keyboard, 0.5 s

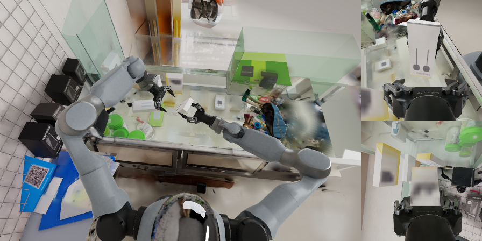R 24 881 512, -86 8 51, -50 13 -86, 71. L -41 886 536, 55 83 -11, -39 14 -91, 101. Camera 1038, 1 90 44, 100 -1 0

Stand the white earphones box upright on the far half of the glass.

R> d36 f8 w49 k7 e14 l1 x6 L> a37 f20 w21 k3 q7 j1
